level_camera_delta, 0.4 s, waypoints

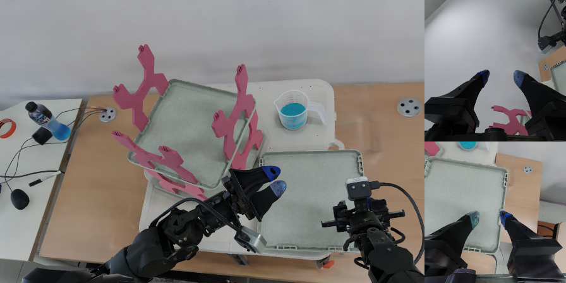R 126 892 294, -1 72 70, 100 -5 7, 39. L -28 630 262, 92 -7 39, 11 99 -8, 49. Camera 993, -20 86 48, 97 23 0

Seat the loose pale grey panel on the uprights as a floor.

R531519504500517506495 L527477498510504512499
